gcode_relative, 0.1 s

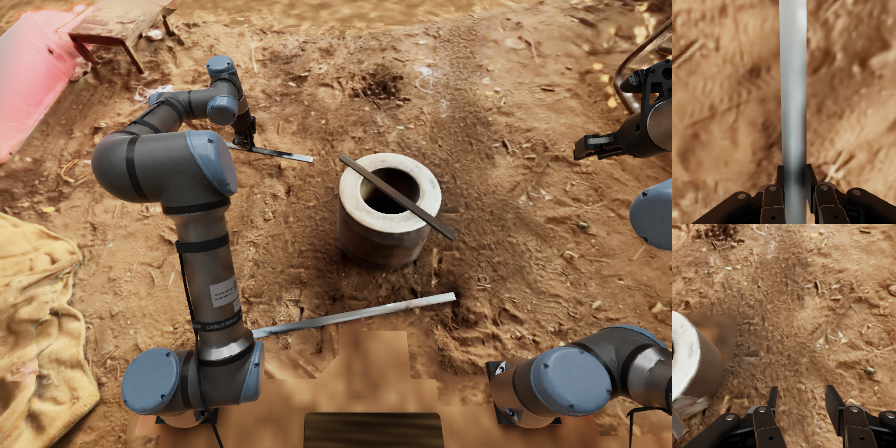R 382 -457 430, 48 -1 -88, 0 -100 2, 44. L 767 348 63, 0 -4 -100, 96 -27 1, 21. Camera -91 35 941, 52 1 -85, 0 -100 -1

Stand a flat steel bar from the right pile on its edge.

T1 G91 G1 X0.0 Y0.0 Z0.0 A0.0 B0.0 C0.0 S44.4
T2 G91 G1 X-9.0 Y-0.5 Z8.2 A-1.6 B-1.4 C-3.3 S0.4
